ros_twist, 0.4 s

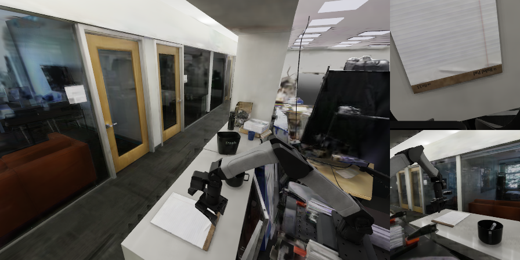R 423 135 108, 8 -8 -99, -8 -99 8, 61. Camera 265 596 728, 49 -78 -39, -84 -54 2

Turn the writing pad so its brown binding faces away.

twist: {linear: {x: 0.034, y: -0.077, z: -0.012}, angular: {x: 0.05, y: 0.01, z: 1.08}}
gripper: {position: 0.062}
